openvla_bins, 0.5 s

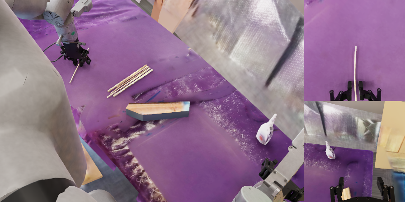R 288 160 797, 57 -10 82, 70 57 -42, 70. L -247 -131 1270, 4 49 87, 96 21 -17, 15. Camera 940, 0 -61 -79

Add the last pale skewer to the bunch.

128 128 128 128 128 128 255 128 130 130 128 128 128 0
